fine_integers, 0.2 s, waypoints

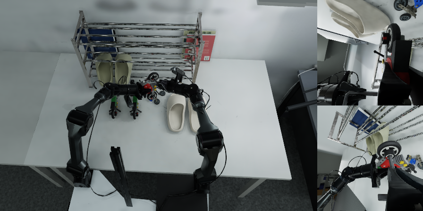R 416 -67 269, 49 73 -48, 16 -61 -78, 8. L 441 -3 180, 34 -86 -39, 88 43 -19, 23. Camera -349 -123 1351, 51 4 -86, 6 -100 -1
41610,-6723,26903,-21318,1027,-6512,824,44144,-256,17987,9923,18310,-8941,2283

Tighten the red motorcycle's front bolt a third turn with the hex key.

41492,-6526,26940,-21970,301,-6919,0,44001,-405,18075,9925,18298,-9007,0
